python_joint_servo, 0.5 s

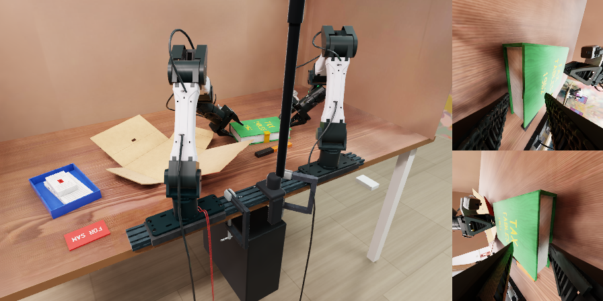R joints -34 111 63 -55 -49 -26, 302 -305 51, 30 70 -64, -13 -64 -76, 49. L joints -33 126 82 -22 43 -32, 343 -99 45, -10 -75 -66, -12 -65 75, 53. Camera -592 453 565, 76 -42 -49, -48 -88 0
right.servo_j([-0.595, 1.945, 1.098, -0.960, -0.849, -0.450])
right.gripper.move(0.049)
left.servo_j([-0.576, 2.199, 1.435, -0.383, 0.750, -0.557])
left.gripper.move(0.053)

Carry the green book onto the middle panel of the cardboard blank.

right.servo_j([-0.583, 1.959, 1.124, -0.971, -0.863, -0.450])
right.gripper.move(0.039)
left.servo_j([-0.585, 2.184, 1.445, -0.371, 0.741, -0.580])
left.gripper.move(0.038)
